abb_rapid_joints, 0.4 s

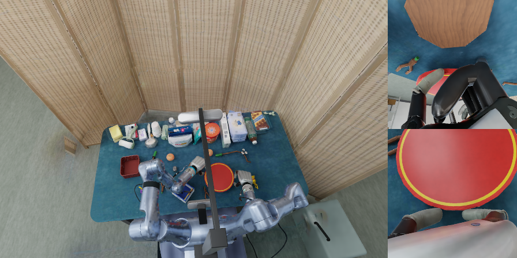R joints 18 -88 7 -125 -40 86 -48, 286 -239 69, 15 52 -84, 96 -27 1, 26, tips -9 93 118, -23 121 144, -32 80 99, -43 85 79, -59 88 69. L joints -92 -96 7 -96 20 61 27, 368 -57 69, -27 -48 -83, 84 -54 4, 26, tips 14 93 119, 34 122 143, 27 81 76, 46 85 70, 60 86 57. Camera -117 35 1324, 54 -3 -84, -8 -100 -2
T_ROB_R: MoveAbsJ [18.0,-87.9,6.5,-125.4,-40.5,86.3,-47.7], vmax, fine, tool0;
T_ROB_R: g_MoveTo 26.1;
T_ROB_R: Set_thumb [-8.7,92.8,117.9];
T_ROB_R: Set_index [-22.7,121.2,144.4];
T_ROB_R: Set_middle [-31.8,79.7,99.4];
T_ROB_R: Set_ring [-43.0,84.8,78.6];
T_ROB_R: Set_little [-59.4,87.9,68.6];
T_ROB_L: MoveAbsJ [-92.4,-95.8,6.8,-95.9,20.1,61.2,27.0], vmax, fine, tool0;
T_ROB_L: g_MoveTo 25.8;
T_ROB_L: Set_thumb [13.6,93.3,119.2];
T_ROB_L: Set_index [34.0,122.4,143.0];
T_ROB_L: Set_middle [27.2,81.0,75.8];
T_ROB_L: Set_ring [45.7,85.3,70.0];
T_ROB_L: Set_little [60.3,85.7,57.4];

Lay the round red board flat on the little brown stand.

T_ROB_R: MoveAbsJ [28.7,-89.9,13.2,-122.1,-32.5,80.2,-50.1], vmax, fine, tool0;
T_ROB_R: g_MoveTo 25.1;
T_ROB_R: Set_thumb [-8.7,92.4,118.5];
T_ROB_R: Set_index [-22.7,121.7,144.5];
T_ROB_L: MoveAbsJ [-85.8,-92.6,7.5,-99.8,22.3,64.9,26.4], vmax, fine, tool0;
T_ROB_L: g_MoveTo 24.5;
T_ROB_L: Set_thumb [13.6,93.1,119.7];
T_ROB_L: Set_index [34.0,123.0,143.1];
